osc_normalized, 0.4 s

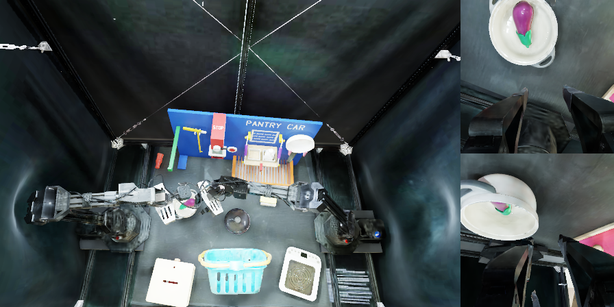R 66 151 108, -22 43 -87, -86 -50 -3, 28. L 49 264 162, 7 -15 -99, -91 -41 0, 39. Camera -231 66 1244, 45 -4 -89, 1 -100 5

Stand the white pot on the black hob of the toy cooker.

[-0.008, 0.061, -0.040, 0.051, 0.072, -0.022, 0.16, 0.000, -0.004, 0.003, -0.005, -0.001, 0.000, -0.26]
